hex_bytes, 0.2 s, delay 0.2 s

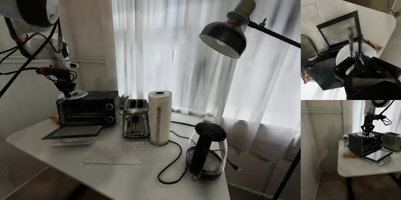R -516 241 709, 1 100 0, -98 1 18, 18. Camera 470, 1 34 94, 100 -2 0

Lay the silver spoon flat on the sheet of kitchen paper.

800800800800800800CF8
